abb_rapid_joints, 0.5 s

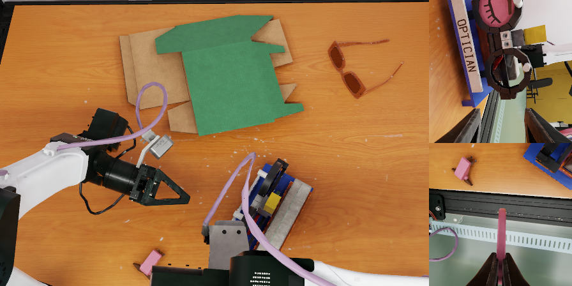R joints 86 90 92 -80 4 86, 29 5 209, 8 19 -98, 1 -98 -19, 6. L joints -18 97 47 -34 76 8, 203 67 110, -28 -93 -24, -29 -16 94, 36. Camera -7 -6 850, 40 2 -92, 0 -100 -2
T_ROB_R: MoveAbsJ [86.4,90.3,91.6,-80.3,4.1,86.3], vmax, fine, tool0;
T_ROB_R: g_MoveTo 5.9;
T_ROB_L: MoveAbsJ [-17.5,96.8,46.5,-34.3,76.1,8.1], vmax, fine, tool0;
T_ROB_L: g_MoveTo 36.4;

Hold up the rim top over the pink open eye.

T_ROB_R: MoveAbsJ [74.2,86.3,82.9,-84.2,4.5,93.8], vmax, fine, tool0;
T_ROB_R: g_MoveTo 0.0;
T_ROB_L: MoveAbsJ [-23.4,104.3,55.2,-41.2,82.4,35.0], vmax, fine, tool0;
T_ROB_L: g_MoveTo 34.2;
